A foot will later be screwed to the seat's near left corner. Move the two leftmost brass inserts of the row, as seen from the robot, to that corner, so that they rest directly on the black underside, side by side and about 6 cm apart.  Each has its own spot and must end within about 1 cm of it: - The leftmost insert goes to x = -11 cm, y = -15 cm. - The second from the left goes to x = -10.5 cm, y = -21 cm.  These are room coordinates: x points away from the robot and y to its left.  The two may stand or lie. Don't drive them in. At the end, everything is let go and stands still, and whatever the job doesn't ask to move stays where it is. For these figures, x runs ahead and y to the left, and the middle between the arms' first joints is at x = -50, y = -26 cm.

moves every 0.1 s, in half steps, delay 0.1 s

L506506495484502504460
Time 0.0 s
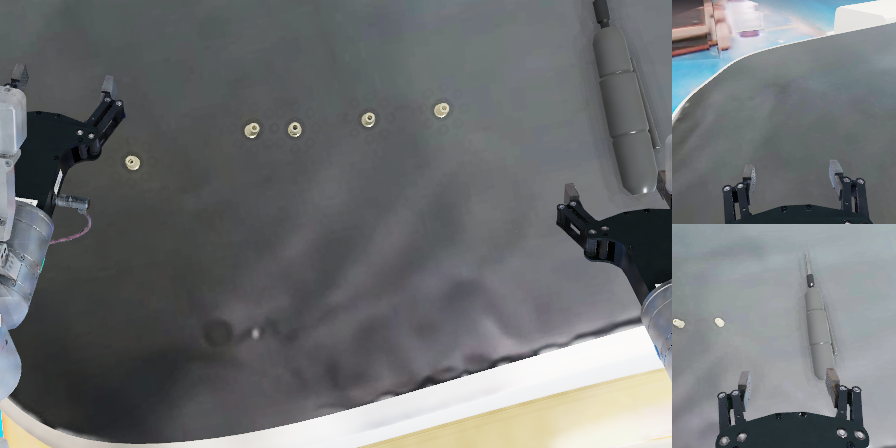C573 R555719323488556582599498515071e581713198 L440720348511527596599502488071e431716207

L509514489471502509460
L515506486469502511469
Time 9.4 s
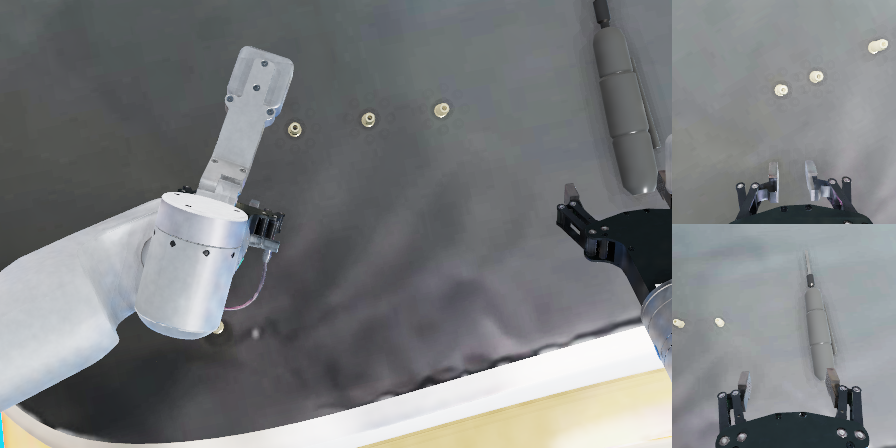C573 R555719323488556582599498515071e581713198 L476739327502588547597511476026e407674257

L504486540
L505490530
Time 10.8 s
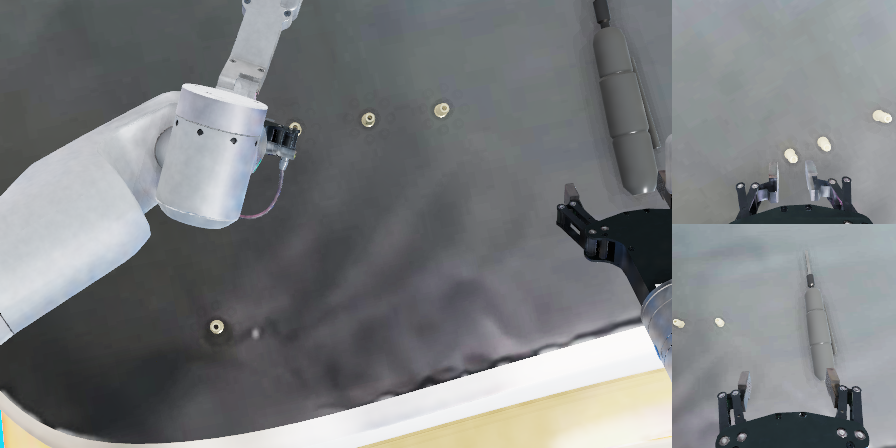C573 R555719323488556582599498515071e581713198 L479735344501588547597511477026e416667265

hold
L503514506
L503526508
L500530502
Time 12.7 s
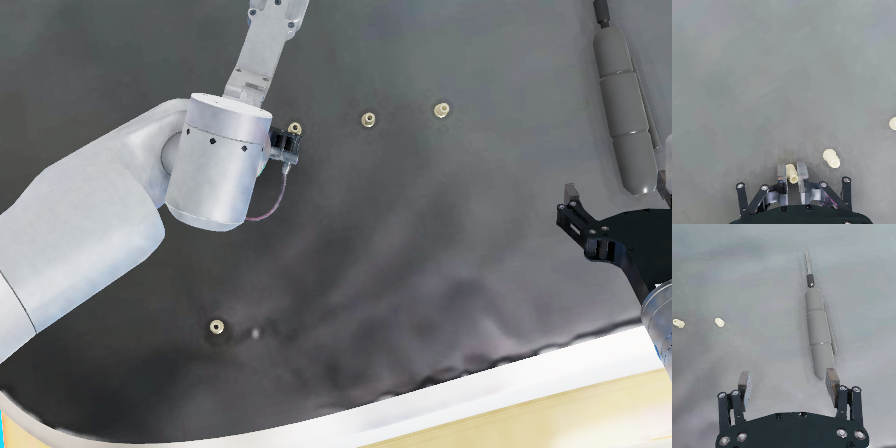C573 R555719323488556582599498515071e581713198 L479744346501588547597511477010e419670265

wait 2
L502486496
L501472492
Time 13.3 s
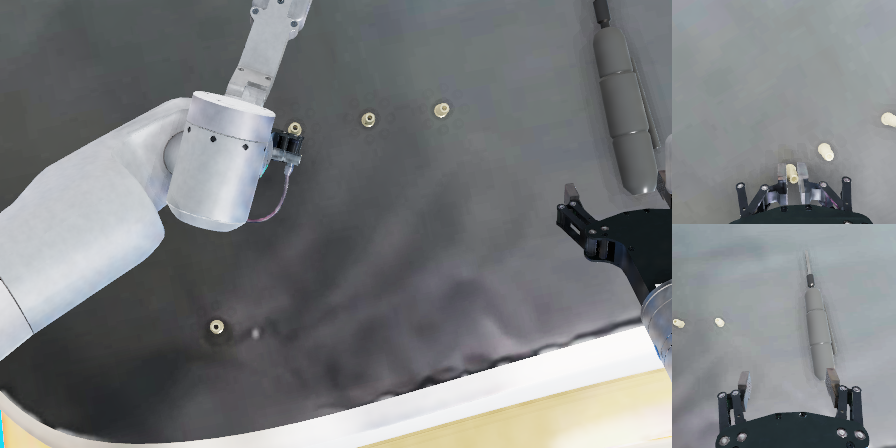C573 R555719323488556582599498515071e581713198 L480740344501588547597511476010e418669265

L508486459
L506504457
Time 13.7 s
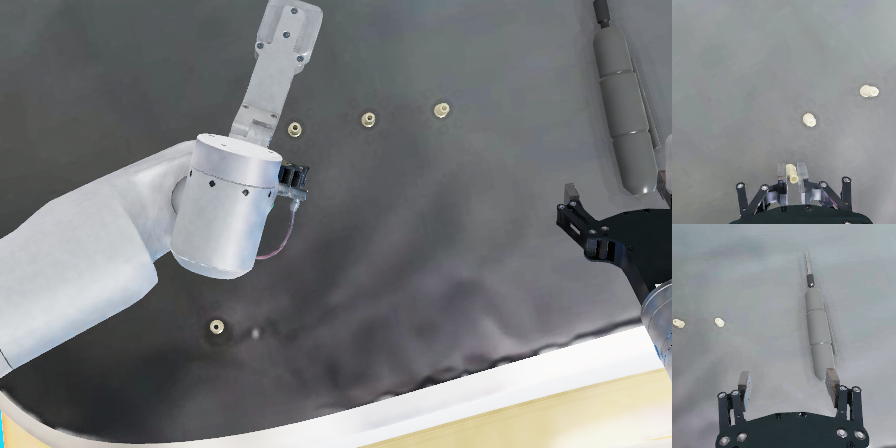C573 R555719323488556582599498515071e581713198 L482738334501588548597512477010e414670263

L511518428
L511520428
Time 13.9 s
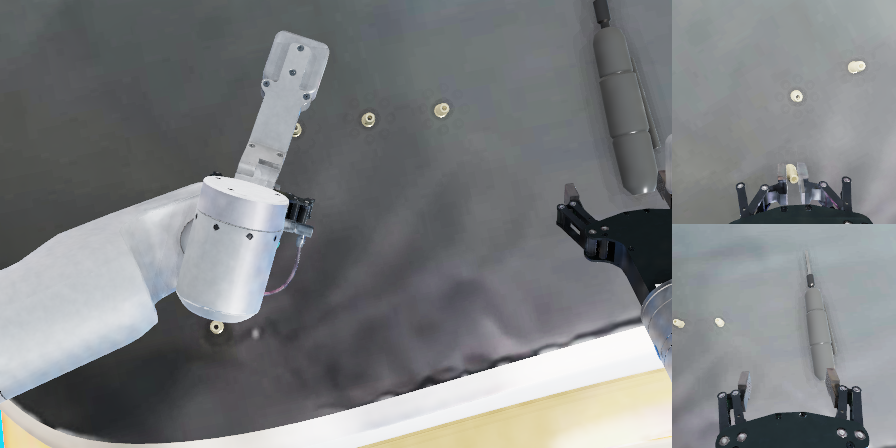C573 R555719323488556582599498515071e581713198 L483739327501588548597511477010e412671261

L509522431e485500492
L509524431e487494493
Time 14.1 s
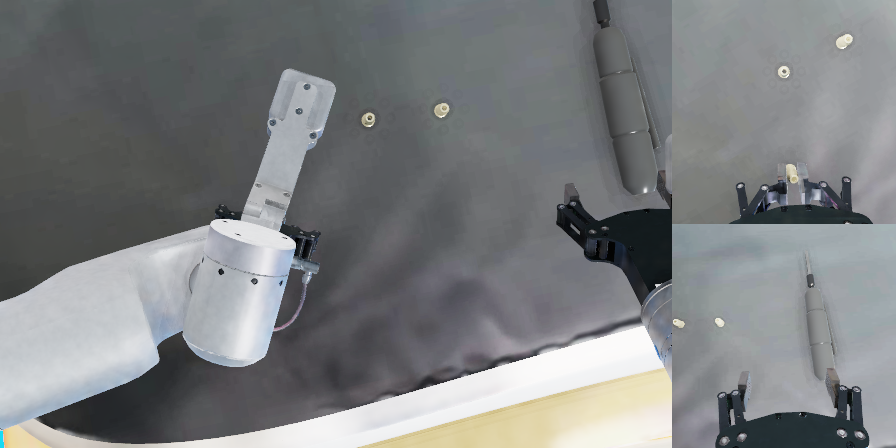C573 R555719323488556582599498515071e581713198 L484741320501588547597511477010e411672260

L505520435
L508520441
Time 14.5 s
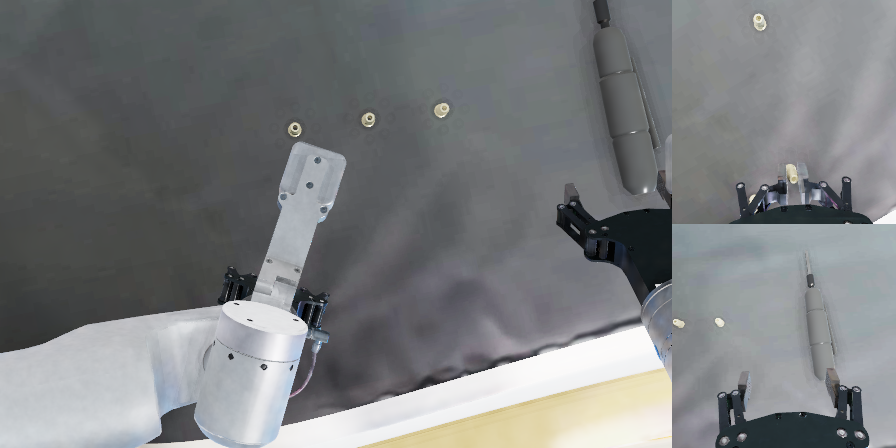C573 R555719323488556582599498515071e581713198 L486745308501588547597511476010e409673259

L500526478e501484508
L500522482
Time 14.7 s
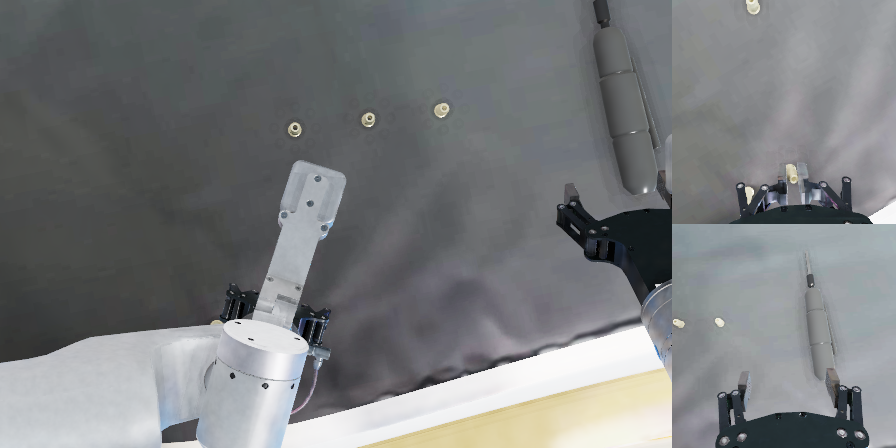C573 R555719323488556582599498515071e581713198 L486748305501588547597511477010e410673259

L504518483
L504518483
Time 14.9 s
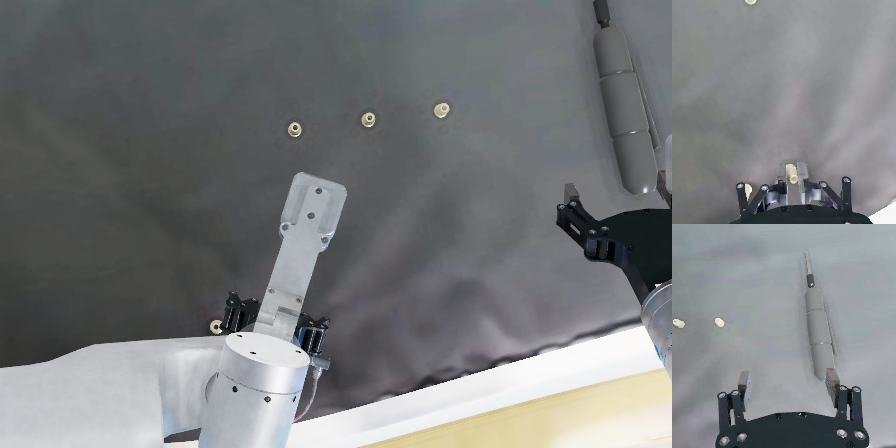C573 R555719323488556582599498515071e581713198 L486749304501588547597512477010e410672259

L505512487e505482510
L503512494e505476513
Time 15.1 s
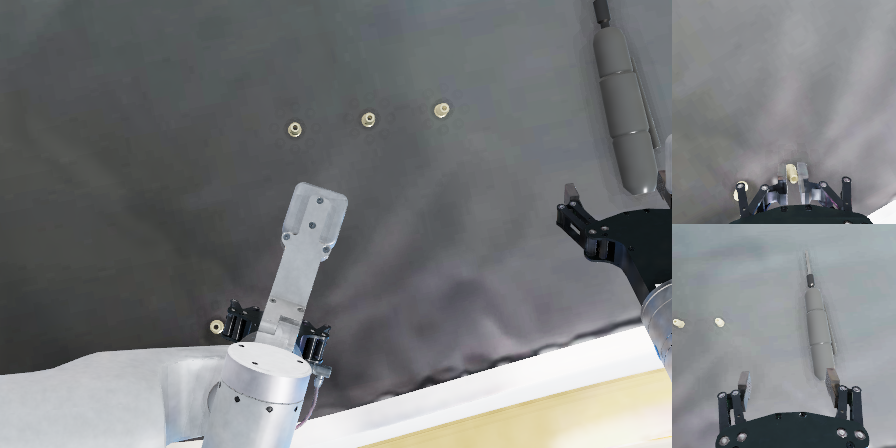C573 R555719323488556582599498515071e581713198 L486751302501588547597511477010e410673260

L499508506
L498512504
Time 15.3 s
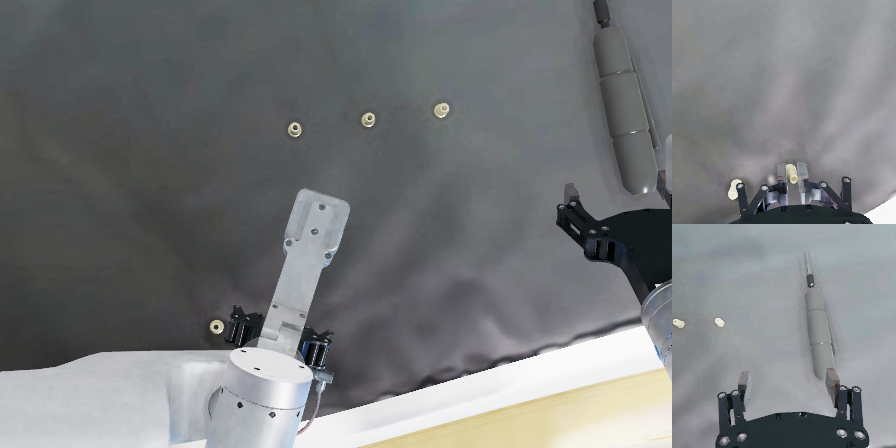C573 R555719323488556582599498515071e581713198 L487752302501588547597511476010e411671261

L498514504
L500512500e505484510
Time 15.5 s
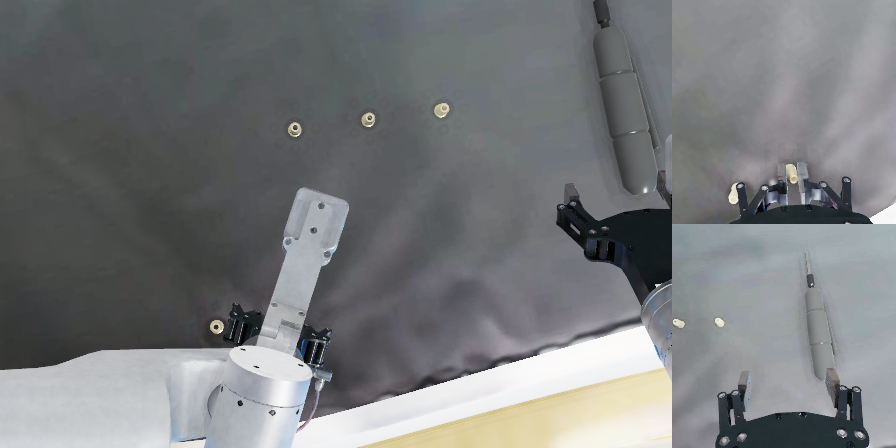C573 R555719323488556582599498515071e581713198 L487753303501588547597511476010e411670261

L500506498e505482510
L498498504
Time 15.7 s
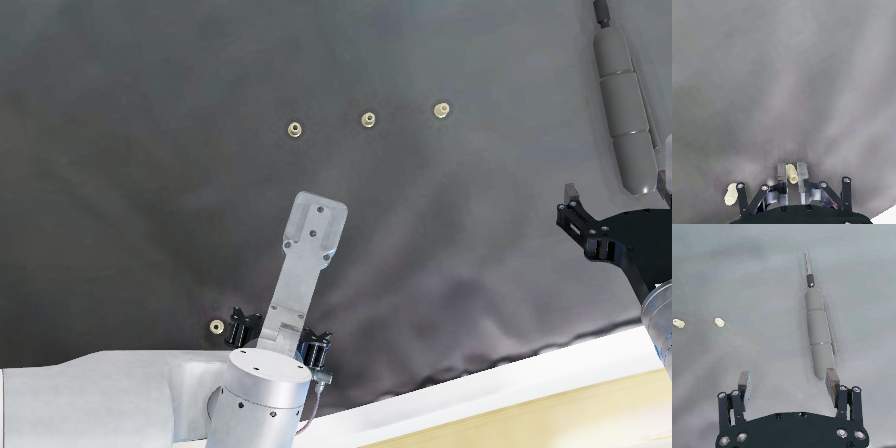C573 R555719323488556582599498515071e581713198 L487754302501588547597511477010e412670262

hold
hold
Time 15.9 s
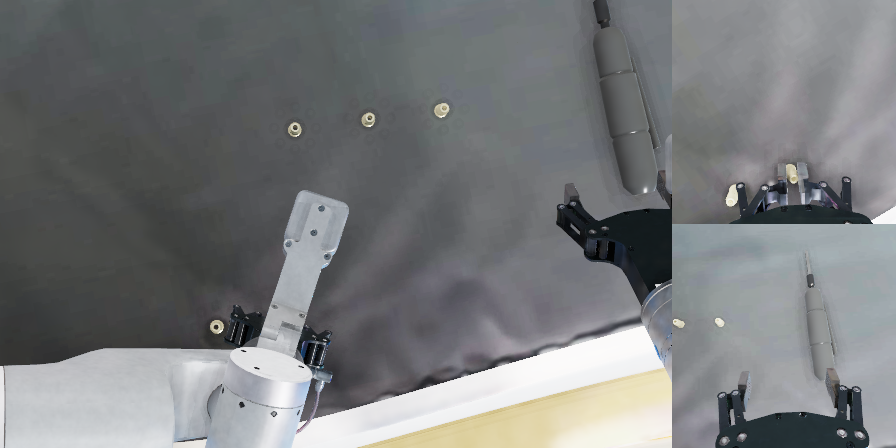C573 R555719323488556582599498515071e581713198 L487754302501588547596511476010e412669262

hold
L500500502502500498517
L500500502502500498517
L498500498500500500514
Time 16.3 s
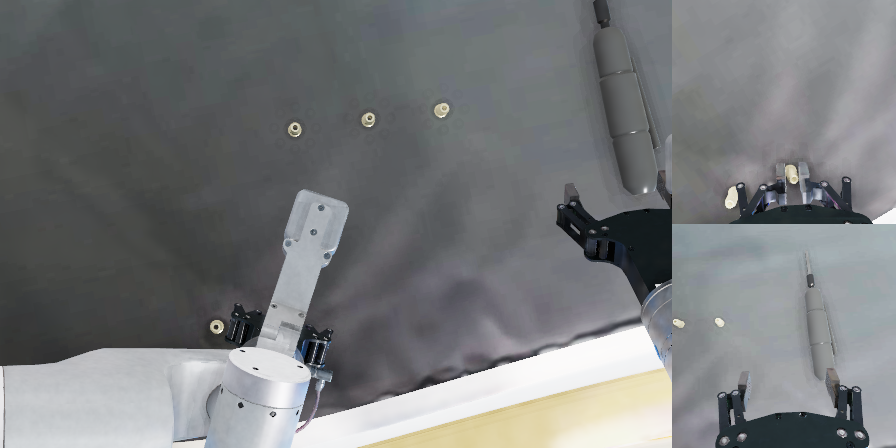C573 R555719323488556582599498515071e581713198 L487754303502588548597511476018e412669262

hold
hold
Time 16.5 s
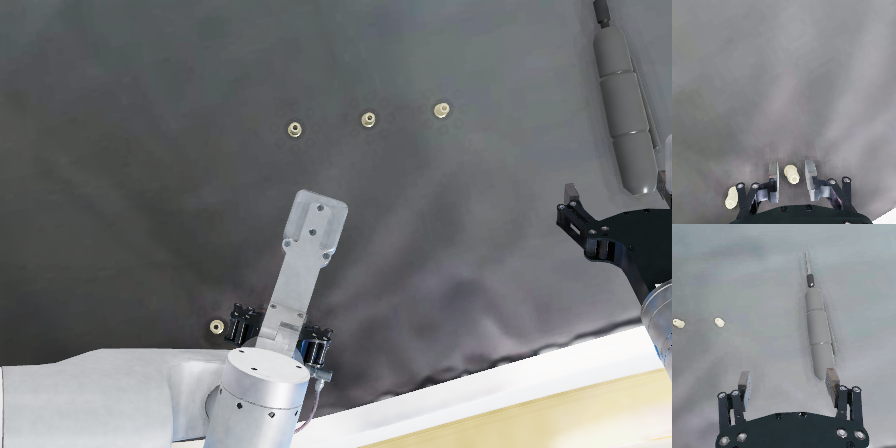C573 R555719323488556582599498515071e581713198 L487754303502588548597511476026e412669262

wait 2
L500486496
L499472492
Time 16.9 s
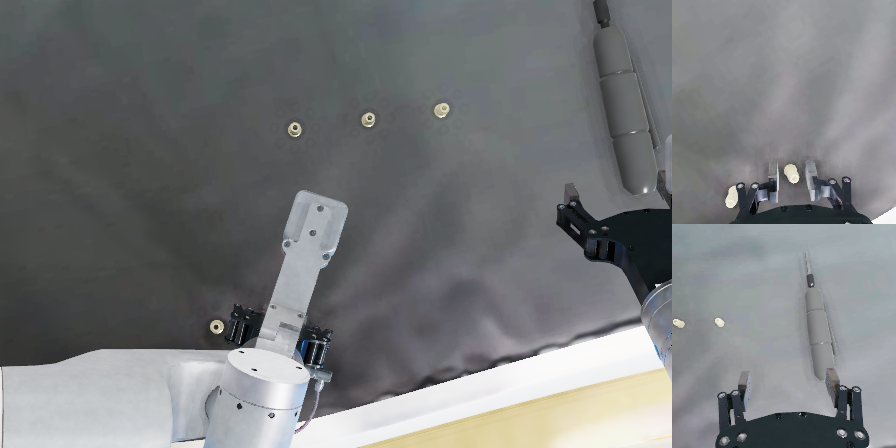C573 R555719323488556582599498515071e581713198 L487754302502588547597511476026e412668262

L502448478
L498434460e489456507
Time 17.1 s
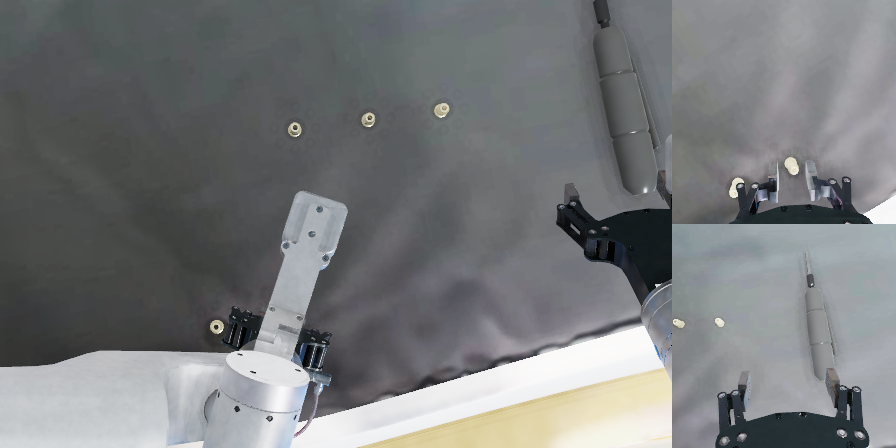C573 R555719323488556582599498515071e581713198 L486750300501588547597511476026e411667262

L499436456e491448511
L496442462
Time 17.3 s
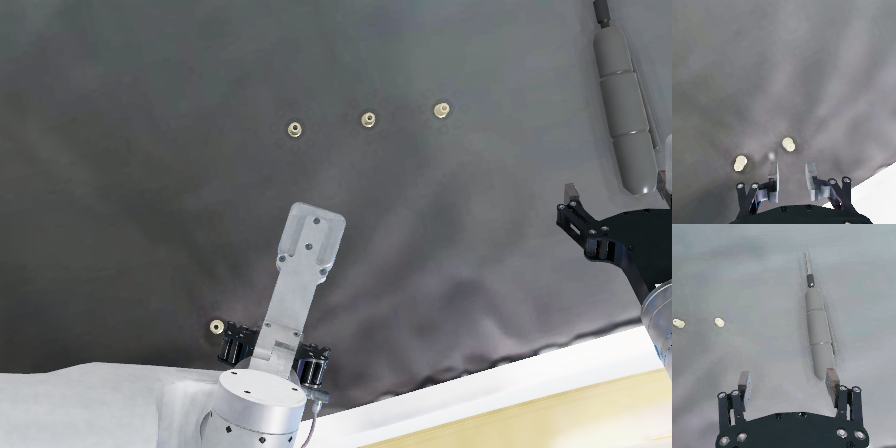C573 R555719323488556582599498515071e581713198 L486744296502588547597510477026e409663263

L498468478
L502488496e500488504
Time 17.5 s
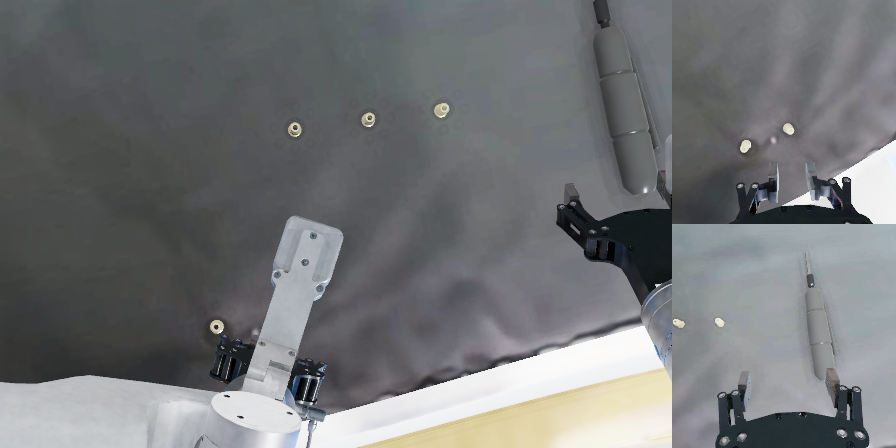C573 R555719323488556582599498515071e581713198 L486739292502588547596511476026e409659263

Le504490504
hold
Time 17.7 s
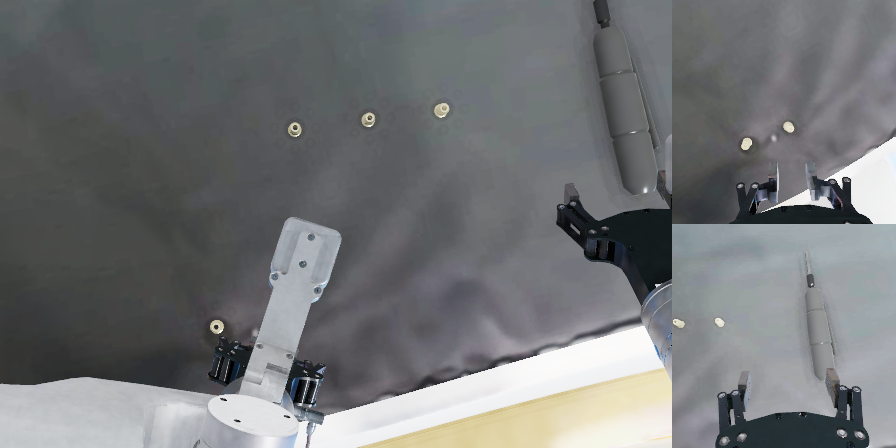C573 R555719323488556582599498515071e581713198 L485738292502588547597511477026e408658263

hold
L504500500
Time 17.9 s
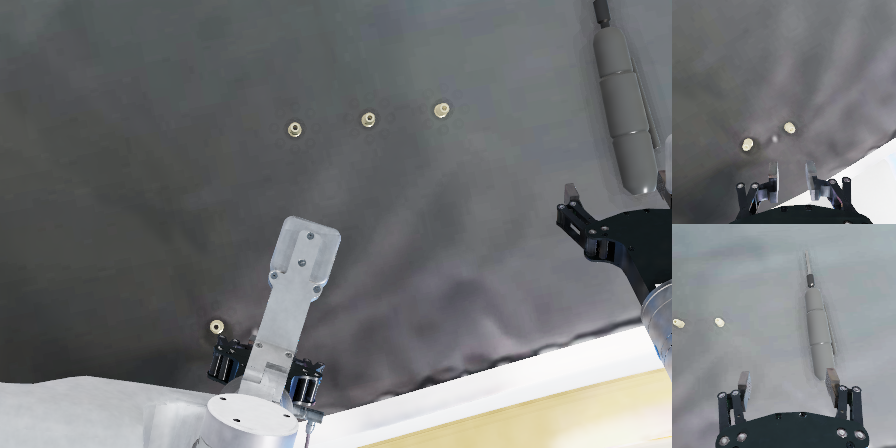C573 R555719323488556582599498515071e581713198 L485738292502588547597511477026e408658263

L504500500
hold
hold
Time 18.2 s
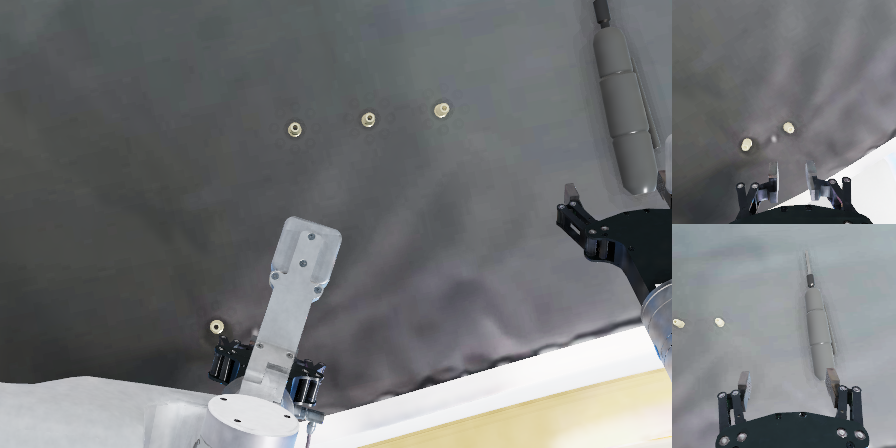C573 R555719323488556582599498515071e581713198 L485738292502588547597511476026e409658263

hold
hold
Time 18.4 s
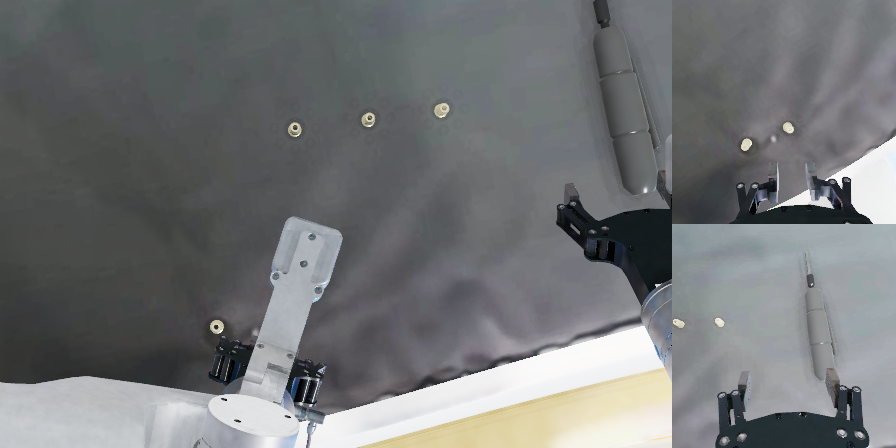C573 R555719323488556582599498515071e581713198 L486738292502588547597511476026e409658263

hold
hold
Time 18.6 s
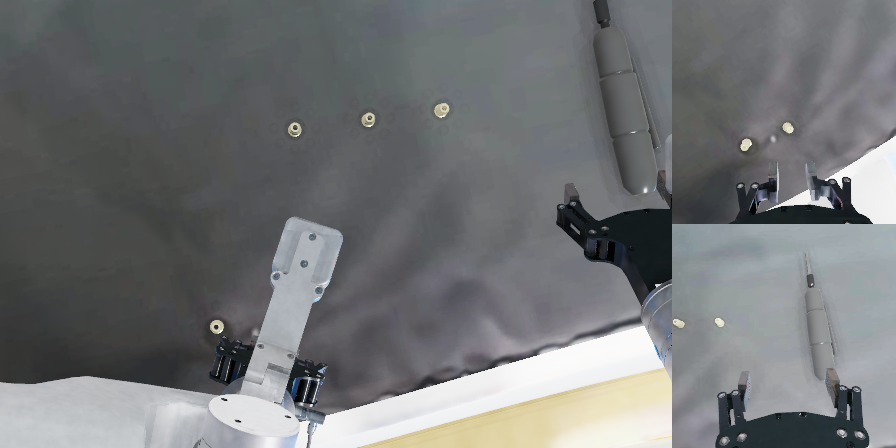C573 R555719323488556582599498515071e581713198 L486738292502588547597511476026e409658264

hold
hold
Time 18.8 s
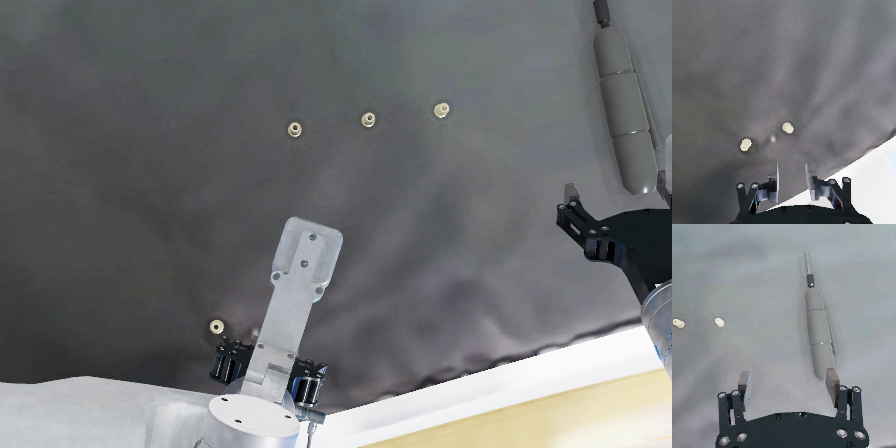C573 R555719323488556582599498515071e581713198 L486738292502588547597511476026e409658264

hold
hold
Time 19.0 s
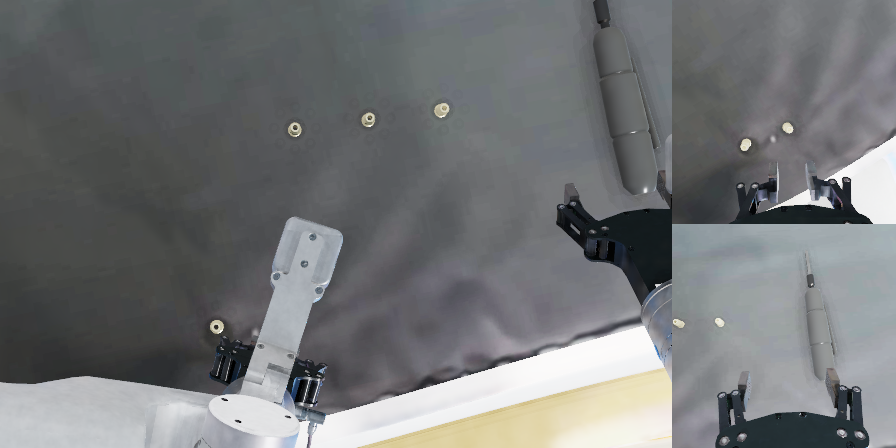C573 R555719323488556582599498515071e581713198 L486738292502588547597511476026e409658264

hold
hold
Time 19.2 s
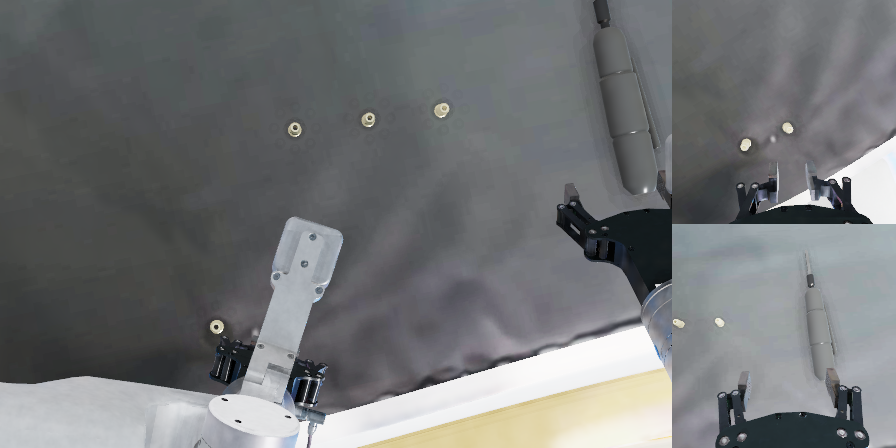C573 R555719323488556582599498515071e581713198 L486738292502588547597511476026e409658264

done
